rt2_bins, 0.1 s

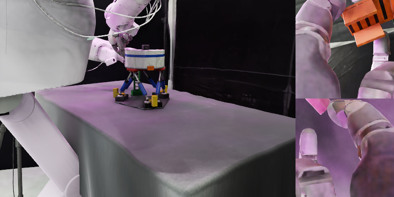R 426 151 191, 53 -2 -85, -32 -93 -18, 24, tips -49 -81 195, -46 -110 194, -27 -78 95, -8 -80 90, 11 -87 79. L 480 146 196, -35 -94 -7, 86 -29 -42, 42, tips -54 69 195, -52 122 195, -30 81 94, -8 84 90, 10 90 79. Camera -225 -891 267, 58 78 -22, 80 -60 0

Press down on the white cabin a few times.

0 127 128 129 128 128 128 183 128 128 128 128 128 128 128 128 128 128 128 128 128 128 128 128 128 128 128 128 128 133 128 128 128 128 128 128 128 128 128 128 128 128 128 128 128
